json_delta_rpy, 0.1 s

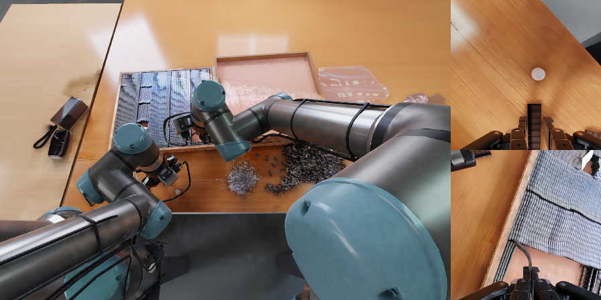R 451 123 68, 23 19 -95, 89 35 28, 4. L 296 242 16, 0 0 -100, -72 69 0, 25. Camera 48 24 787, 42 1 -91, -1 -100 -2

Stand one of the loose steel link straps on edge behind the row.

{"right": {"position": {"x": 1.0, "y": -1.4, "z": -1.6}, "rotation": {"roll": -0.7, "pitch": 1.0, "yaw": -1.3}, "grip": 0.00}}
